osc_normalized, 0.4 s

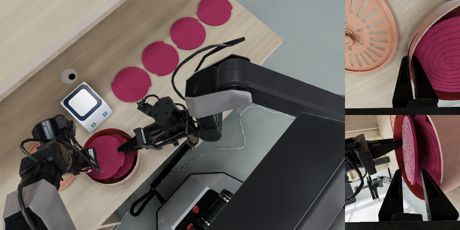R 374 24 73, 51 76 -40, -23 -33 -92, 26. L 443 127 47, 12 -9 -99, -57 -82 1, 3. Camera 171 62 856, 21 -24 -95, -75 -66 0

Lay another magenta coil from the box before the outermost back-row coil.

[0.075, 0.119, 0.017, 0.000, -0.013, 0.011, 0.69, 0.000, 0.000, 0.000, 0.001, 0.000, -0.001, 1.00]
